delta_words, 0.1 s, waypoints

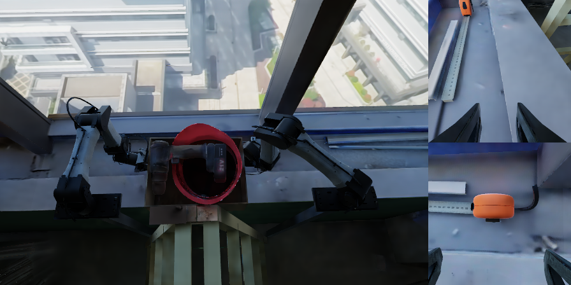R 187 1222 454, -10 89 44, 99 10 2, 97. L -276 1242 425, 88 46 -8, -9 0 -100, 36. Camera 1351, 1 92 40, 100 -1 0

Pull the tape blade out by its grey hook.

done
